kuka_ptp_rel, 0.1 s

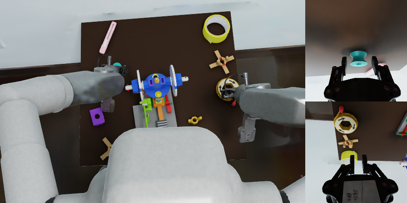R joints 89 63 -127 -120 -59 -13 47, 360 -226 193, 38 5 -92, -12 99 0, 15. L joints -65 17 127 -60 57 -2 -26, 514 138 25, 50 -7 -87, 15 99 0, 49. Camera 10 23 1291, 28 -1 -96, -3 -100 0

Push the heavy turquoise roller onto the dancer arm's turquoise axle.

R: GRIP(14.4)
L: PTP_REL {A1 0.21, A2 -0.20, A3 0.03, A4 0.52, A5 0.05, A6 -0.03, A7 0.25}
L: GRIP(46.6)
